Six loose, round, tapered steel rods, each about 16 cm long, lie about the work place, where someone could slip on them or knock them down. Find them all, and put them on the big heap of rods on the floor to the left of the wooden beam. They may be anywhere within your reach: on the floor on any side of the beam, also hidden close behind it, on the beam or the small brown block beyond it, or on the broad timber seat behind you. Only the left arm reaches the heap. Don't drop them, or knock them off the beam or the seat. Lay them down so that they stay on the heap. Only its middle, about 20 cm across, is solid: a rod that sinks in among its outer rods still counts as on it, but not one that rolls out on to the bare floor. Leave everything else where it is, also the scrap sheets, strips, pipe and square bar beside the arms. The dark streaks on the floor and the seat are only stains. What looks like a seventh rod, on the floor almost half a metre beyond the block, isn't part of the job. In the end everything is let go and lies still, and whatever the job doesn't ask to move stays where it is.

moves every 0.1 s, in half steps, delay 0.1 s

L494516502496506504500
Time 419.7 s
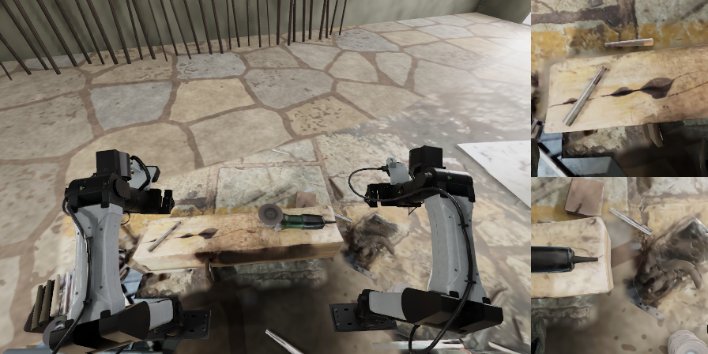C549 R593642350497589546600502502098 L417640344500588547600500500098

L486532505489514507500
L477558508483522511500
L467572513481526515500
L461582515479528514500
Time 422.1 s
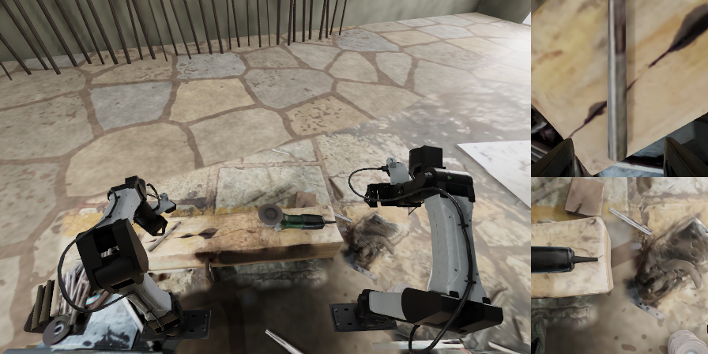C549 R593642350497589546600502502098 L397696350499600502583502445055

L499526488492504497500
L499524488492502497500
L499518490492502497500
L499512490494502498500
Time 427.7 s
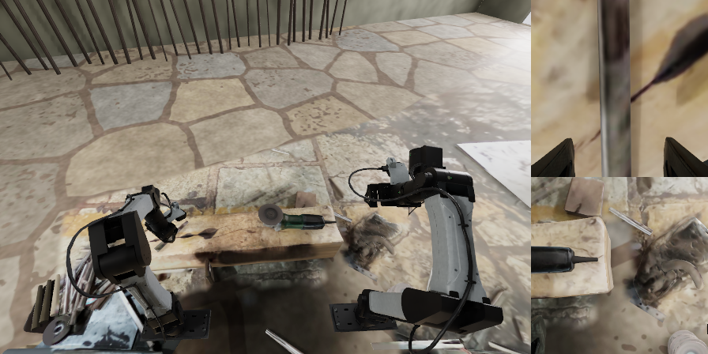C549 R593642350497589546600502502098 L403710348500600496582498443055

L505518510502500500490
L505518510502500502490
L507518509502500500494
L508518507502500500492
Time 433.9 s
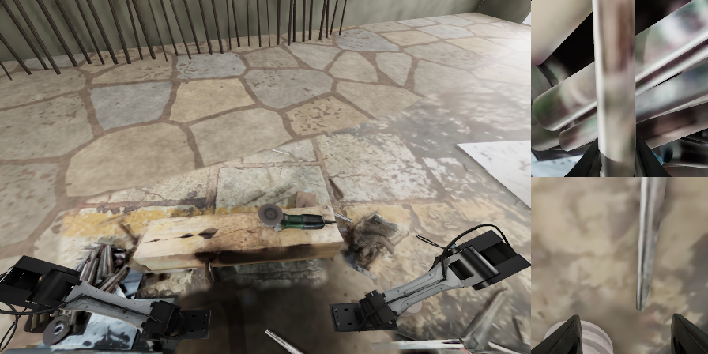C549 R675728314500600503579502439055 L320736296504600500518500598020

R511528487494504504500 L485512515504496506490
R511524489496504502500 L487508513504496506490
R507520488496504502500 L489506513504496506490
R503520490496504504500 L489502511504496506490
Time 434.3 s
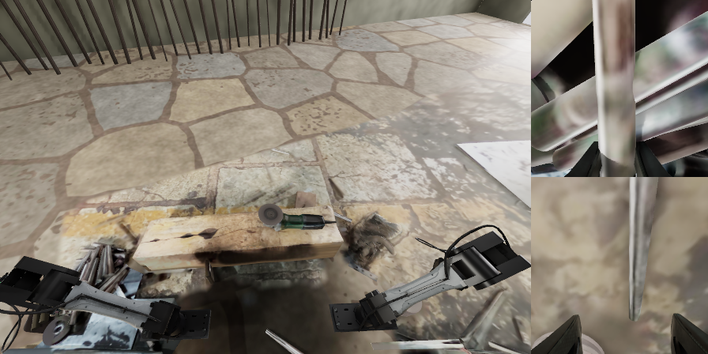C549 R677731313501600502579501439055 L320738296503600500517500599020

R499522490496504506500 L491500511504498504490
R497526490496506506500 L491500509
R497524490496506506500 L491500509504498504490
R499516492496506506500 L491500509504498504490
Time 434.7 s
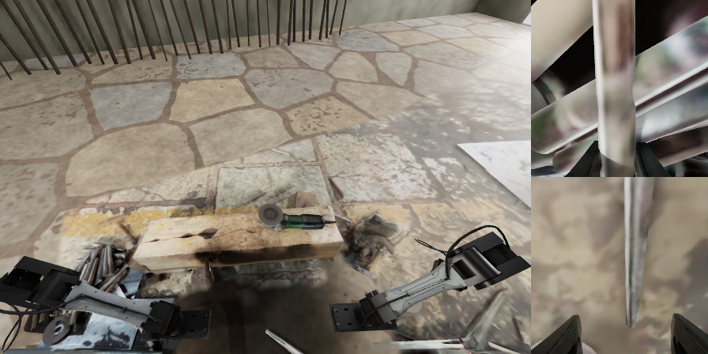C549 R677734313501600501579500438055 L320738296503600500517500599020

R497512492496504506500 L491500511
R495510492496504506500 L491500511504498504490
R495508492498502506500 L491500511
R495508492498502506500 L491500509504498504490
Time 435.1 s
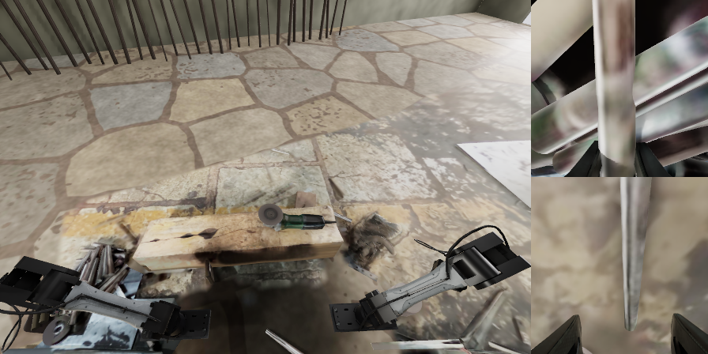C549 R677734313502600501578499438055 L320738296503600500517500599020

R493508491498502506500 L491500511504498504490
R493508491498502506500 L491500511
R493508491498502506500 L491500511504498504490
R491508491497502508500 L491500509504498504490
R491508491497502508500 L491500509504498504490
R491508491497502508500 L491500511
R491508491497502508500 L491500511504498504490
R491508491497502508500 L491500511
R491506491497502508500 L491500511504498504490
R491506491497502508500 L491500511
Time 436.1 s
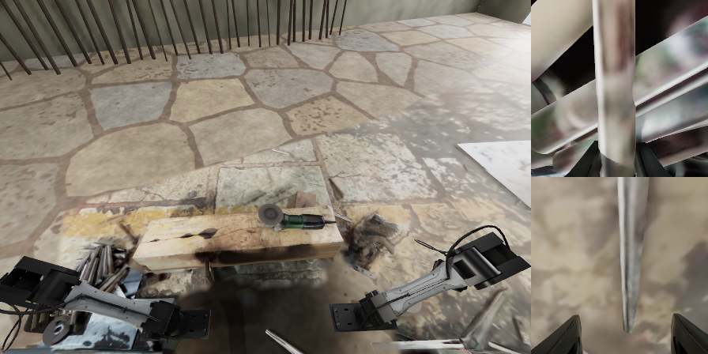C549 R678735312501600501578500437055 L320738296503600500517500599020

R490504493498502506500 L491500511504498504490
R492502495 L491500507
R492502497 L493500508
R492502497 L493500508
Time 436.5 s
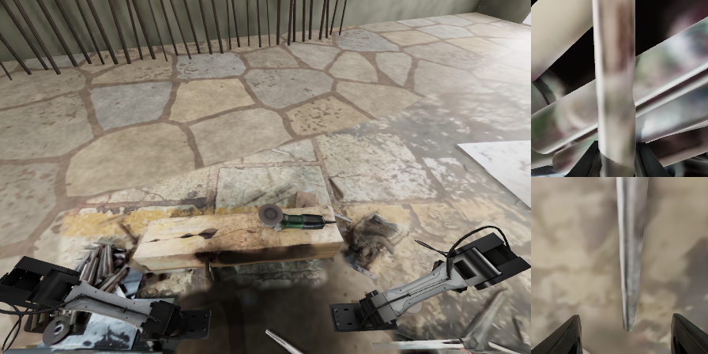C549 R678735312501600501578500437055 L320738296503600500516500599020

R492502497 L495500508
R492502497 L495500508
R492502497 L495500508
R494502498 L496500506
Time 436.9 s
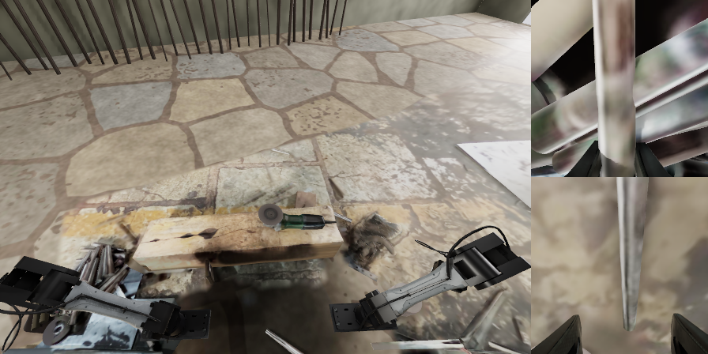C549 R677735312500600501578500437055 L319738296503600500516500599020

R496502498 L496500506
L496500506
L496500506
L496500506
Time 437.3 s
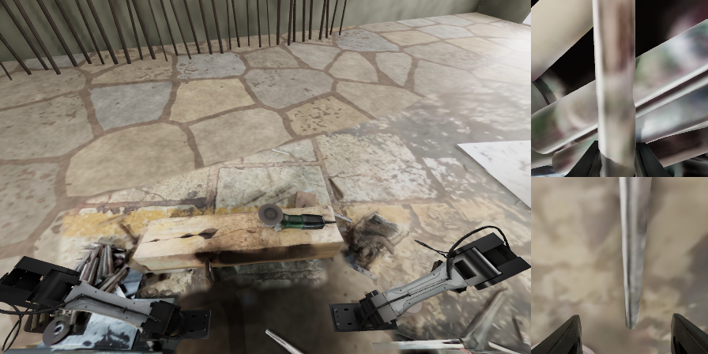C549 R677735312499600500577501437055 L319738296503600500516500599020

R502506500 L496500506
R506510502 L496500506
R506512502 L496500506
R508514503 L496500506
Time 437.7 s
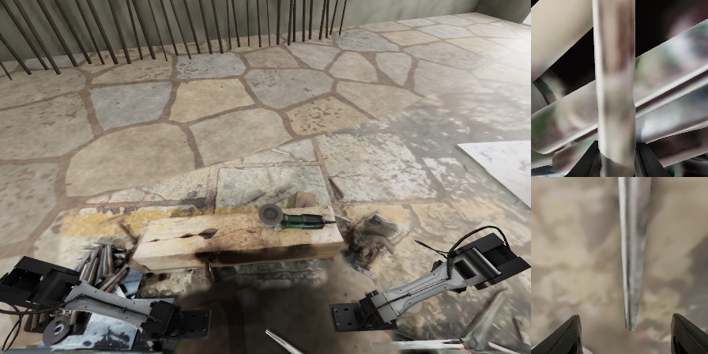C549 R677736312498600500577501437055 L319738296503600500516500599020

R510514503 L496500506
R510512505 L496500506
R512514505 L496500506
R514514505 L496500506
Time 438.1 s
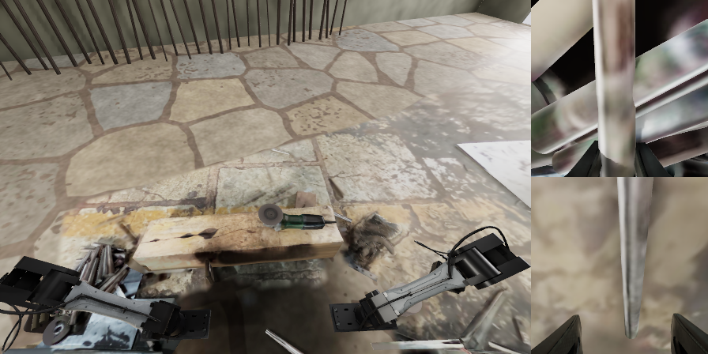C549 R677739312497600499577502436055 L319738296503600500516500599020

R514514505 L496500506
R514516505 L496500506
R512516505 L496500506
R514514505 L496500506
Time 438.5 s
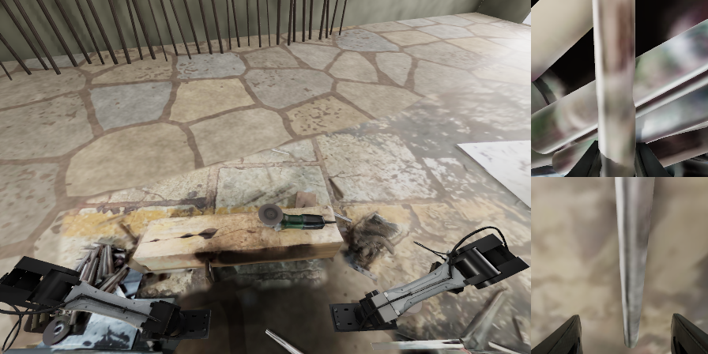C549 R678741312497600499577502436055 L319738296503600500515500599020

R512516505 L496500506
R512516505 L496500506
R512516505 L496500506
R512516505 L496500506
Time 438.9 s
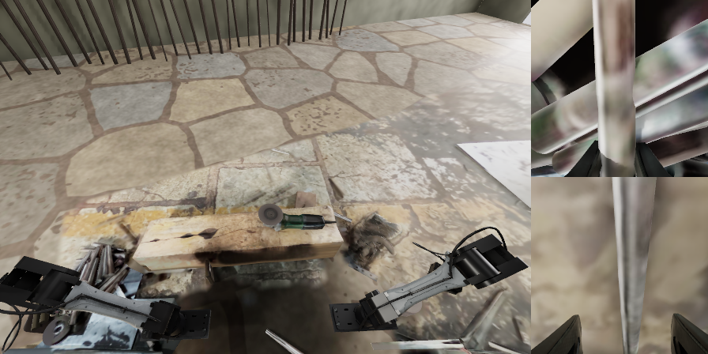C549 R678744312497600499577502436055 L319738296503600500515500599020

R510516505 L496500506
R510514505 L496500506
R510516503500498496494 L496500506
R508518503500498496494 L496500506
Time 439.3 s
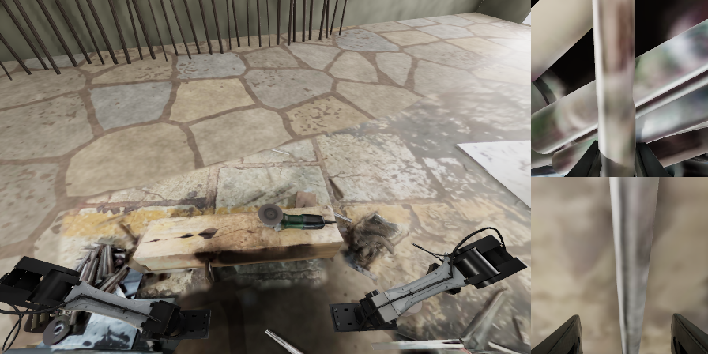C549 R678746312497600499577502436052 L319738296503600500515500599020

R508518503 L496500506
R508518505500498496491 L496500506
R508518505500498496491 L496500506
R506516504500498496495 L496500506
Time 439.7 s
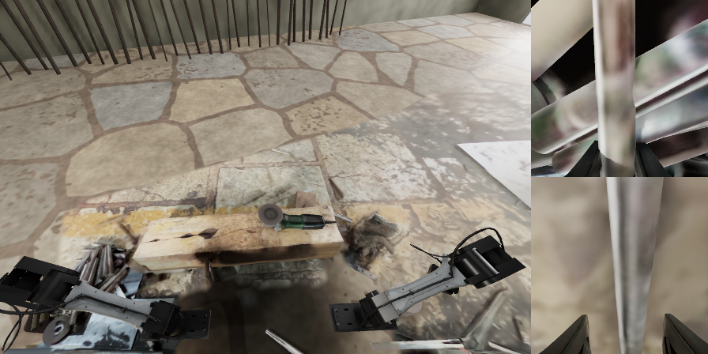C549 R678749312497600499577502436041 L319738296503600500515500599020

R506516504 L496500506
R506516504 L496500506
R504518504 L496500506
R502520502 L496500506
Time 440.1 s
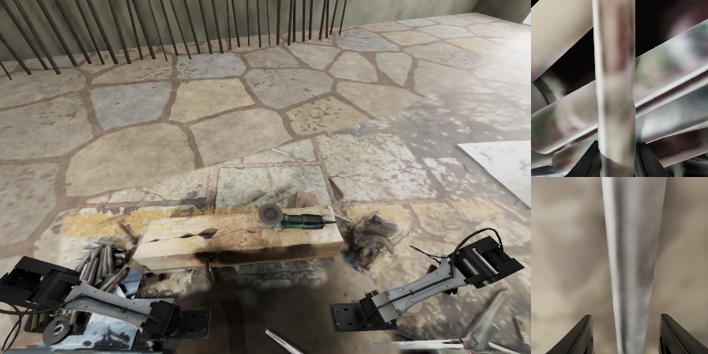C549 R679751312497600499577501436041 L319738296503600500515500599020

R498522502 L496500506
R498520502 L496500506
R500500500500500500500 L496500506
R500500500 L496500506
R502498500 L496500506
R502500502 L496500506
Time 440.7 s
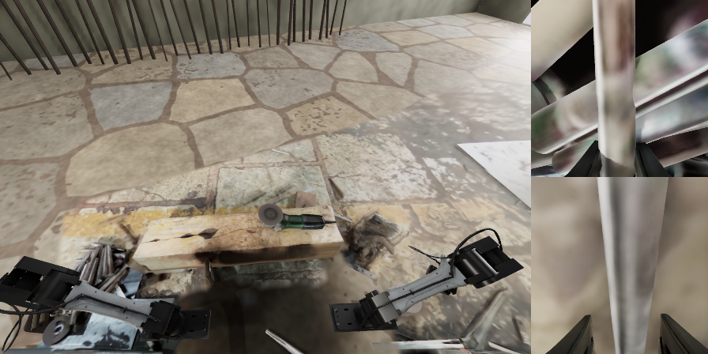C549 R679752312498600499577501436040 L319738296503600500515500599020

R498500500 L496500506
R496502500 L496500506
R496502500 L496500506
R496502500500500500460 L496500506502500502514
R496502500500500500460 L496500506502500502508
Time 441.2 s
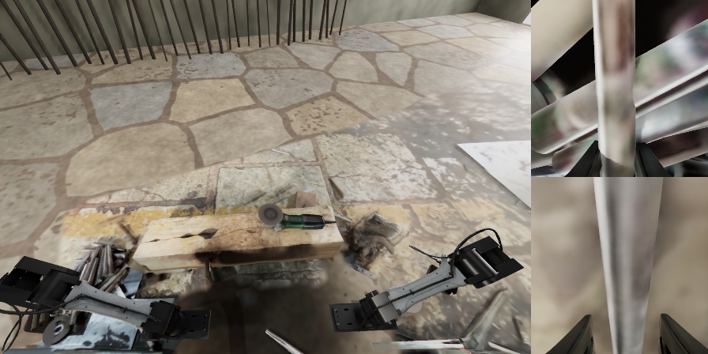C549 R680751312498600499577501436018 L319738296503600500515499599020

R496502500500500500482 L496500506502500502506
R496502500500500500482 L496500496
R496502500500500500482 L500500494
R496502500 L500502494
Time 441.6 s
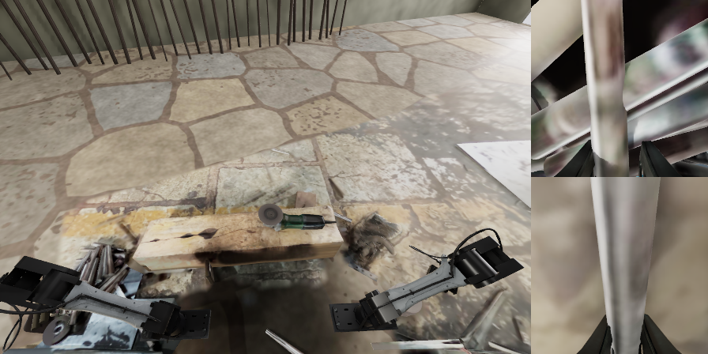C549 R680751312498600499577501436018 L319738297502600503515497599027

R496502500 L500502494
R496482500 L503494508498502500500
R496462500 L506488521
R492436505500496504490 L507470519
R489408509500492506490 L507450517
R484384521499488508490 L515424509498506494500
R493368534504486502490 L520398502499510492500
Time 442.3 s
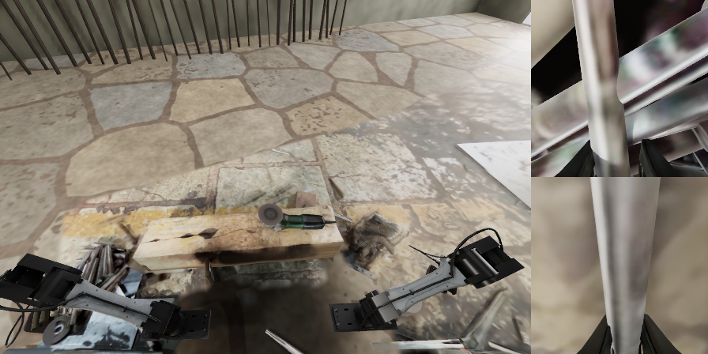C549 R675748311490599496577505436018 L319737301502600504517496599027

R498362548506482498490 L536386505499516490500
R490364555506480498490 L556388508499522488500
R474372554508480503490 L579404514499526484513
R462380551508482505490 L597424516498528480513
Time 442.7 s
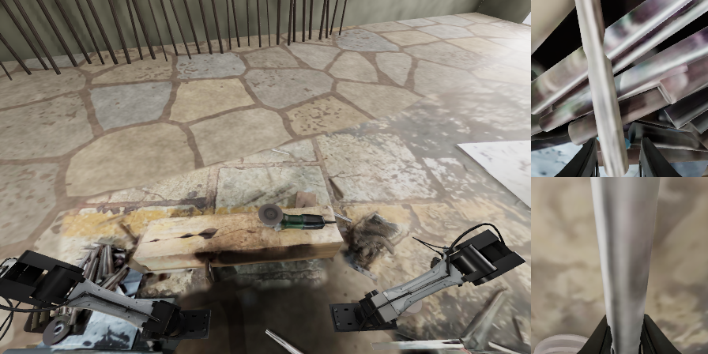C549 R674734316489599495581506441018 L322724303503600506523493597032

R452382546508484507490 L609440514498528476520
R450384546510484505490 L609444512498526476513
R446384546510484505490 L605444512498526478521
R440386546512486505490 L603440512498526480514
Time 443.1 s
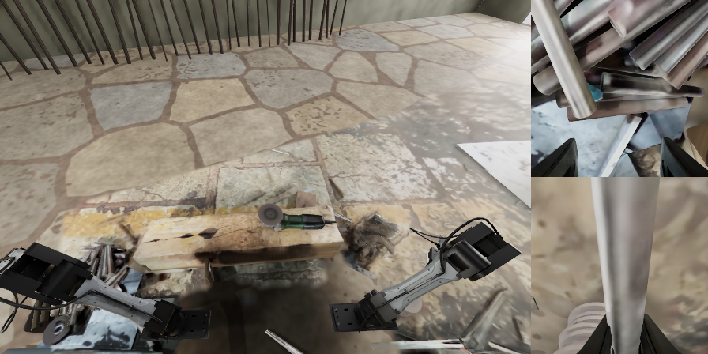C549 R666724322485599494584510447018 L336718308512599507534489594058

R431394541512488505490 L603440514499526482507
R423400536512488507490 L605442512500524480500
R413408529509490509490 L605444512500524480500
R408416525507490511490 L604446510500524478500
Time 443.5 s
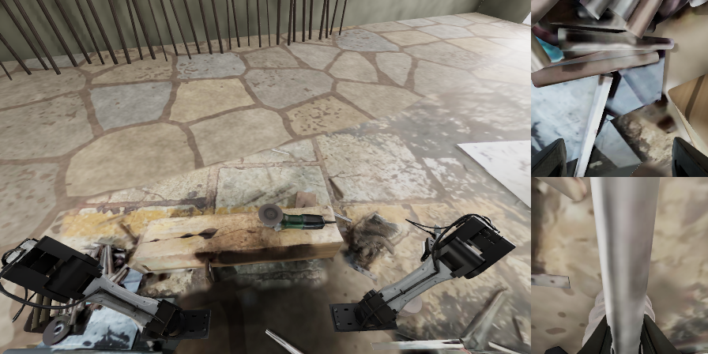C549 R657713327483598495588513453018 L348712312519598507543485589065

R404422521507492513490 L606446510502524478500
R402424521509492513490 L608446508502524478500
R400426516509494511490 L610446508502524478500
R398428516511494511490 L610446508502524478500
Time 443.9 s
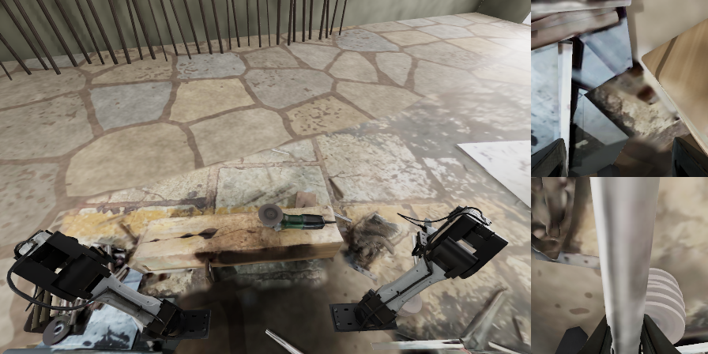C549 R645706329479597494589517458018 L361707317526596508551479583065

R397430514511494511490 L610446506502524478500
R397432514511494513490 L610448504502524478500
R397436512509494513490 L610448503502524478500
R395438510509494515490 L610448503504524478500
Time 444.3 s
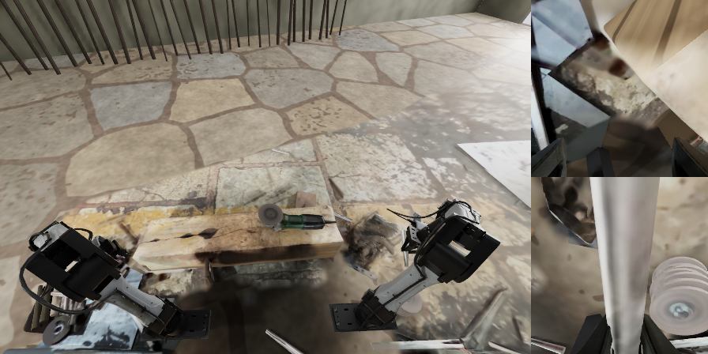C549 R632700332475597495590521462018 L374702321532594509559472576065

R393442508509494515490 L610448503504522476500
R391442506509494515490 L610448501504522476500
R389442503511496515490 L610450501504522476500
R387444503511496517490 L612450499504522476500
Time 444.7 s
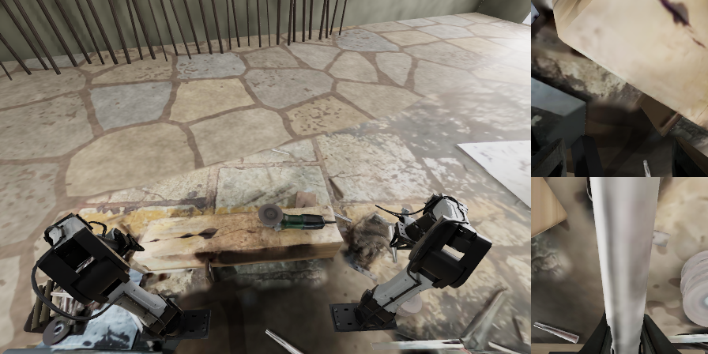C549 R618695333472596494591525467018 L388697325539591510565464567065

R390446501511496517490 L611450497504522478500
R390446501509496517490 L611450497504520478500
R390448501509496519490 L611450495504520478500
R392450500509496519490 L607452492504520476500
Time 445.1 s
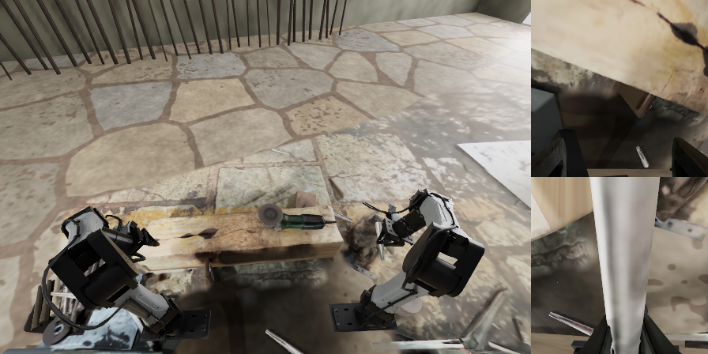C549 R604690334468595495592529472018 L402693329546588511570456557065

R390450496508498521490 L607452490504518476500
R388450493508498521490 L607454490506518476500
R390450494510498521490 L605454490506516478500
R390450494510498521490 L605452488506516478500
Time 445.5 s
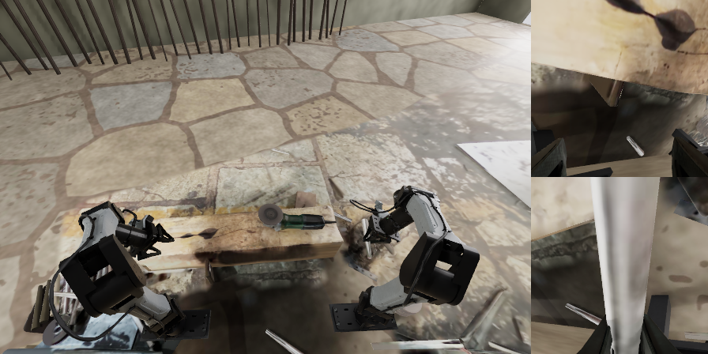C549 R590686335464593495591534477018 L416688331554584512572447545065

R390452494510498521490 L603452488506516478500
R392454494508498521490 L601454488506514478500
R390454492508498523490 L599456486506514476500
R392454492510498523490 L599456488508514479500
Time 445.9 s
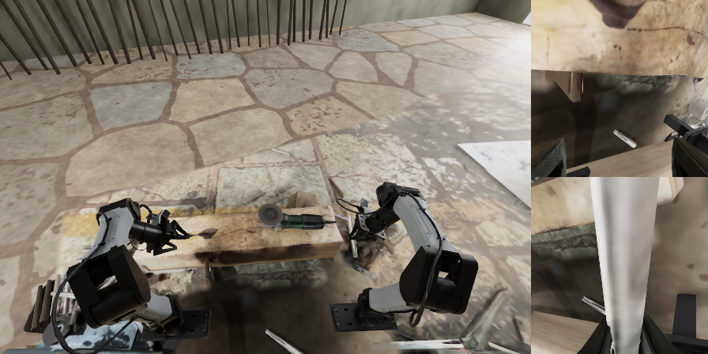C549 R575682334460591495590538481018 L431683332561578512572439533065

R394454492510498523490 L595458491510514479500
R394454494512498523490 L593458491512514479500
R394454498514498525490 L591458493512512479500
R396454498514498525490 L589458493512512481500
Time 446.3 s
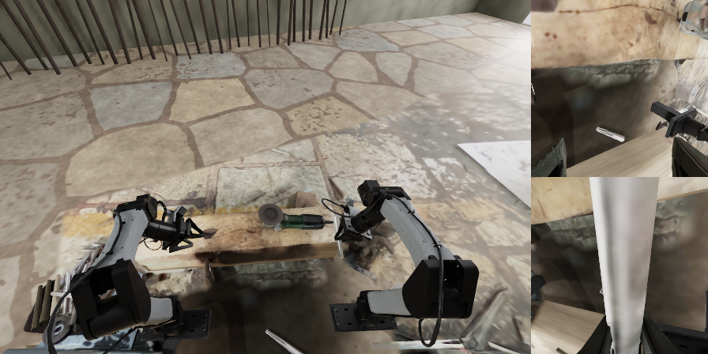C549 R561678332456590493589543485018 L446679333569572511569431520065

R396454498516498527490 L585460495514512481500
R394454498516498527490 L581462494514510481500
R394454498516498527490 L575466496513508483500
R392454498516498527490 L562472497511508485500
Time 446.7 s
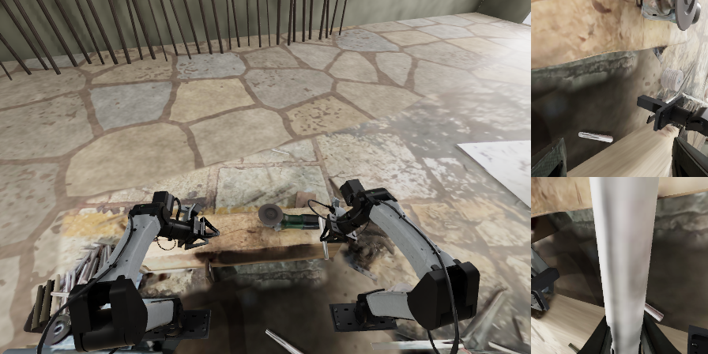C549 R547676330452587493587547489018 L460674332575565510565424508065

R392452498516498529490 L550476500511506487500
R394452498516498529490 L542480501511504487500
R392452498518498531490 L526486498507502490500
R390452499517496533490 L514486497504500494500
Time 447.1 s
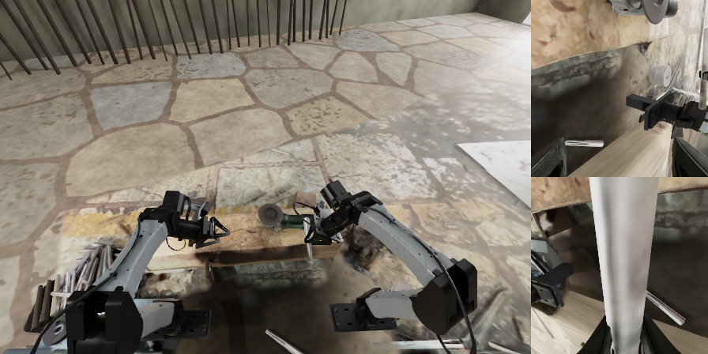C549 R533675328448585493586551492018 L467673333579560511560420501065

R390454499517496533490 L504486498
R388456501517496533490 L502490494
R385462503515496533490 L501492492
R385466505515496533490 L501492490
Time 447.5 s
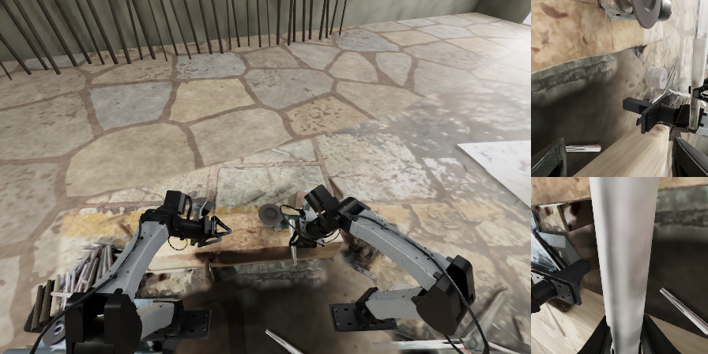C549 R519673324443582493582557495018 L467672334580559513560420501065

R385474507515496533490 L501492490
R385476507517496535490 L501492490
R385474509517496535490 L501492490
R383476511517498535490 L501492490
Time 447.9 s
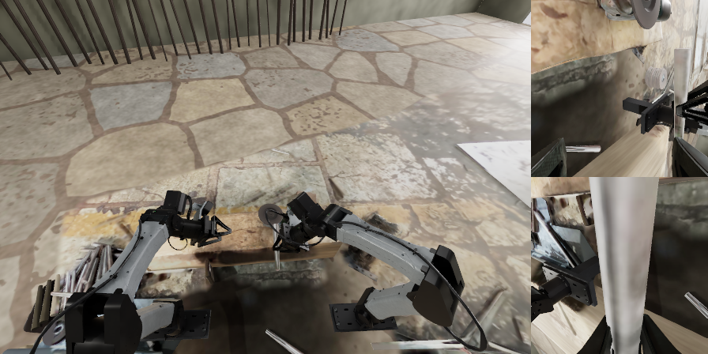C549 R506677322438578491579562496018 L467672334580559513560420501065

R381476513517498537490 L501492490
R383476513517498539490 L501492490
R389472511517498539490 L501494490
R397466514517498539490 L501496492
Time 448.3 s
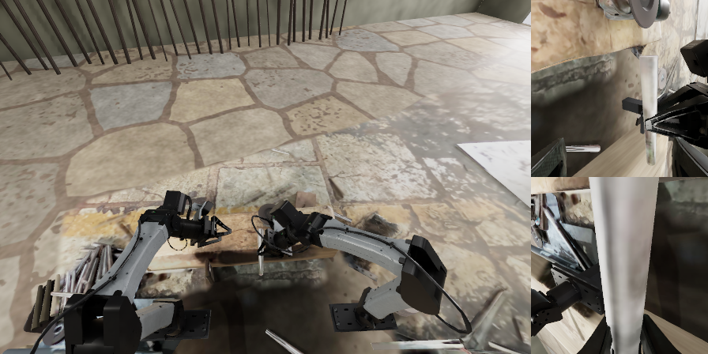C549 R493683320435575490576565496018 L467671333580559513559419501065

R409458515517498539490 L500498496
R419454514517498537490
R427452512515498535490
R433450511515498533490
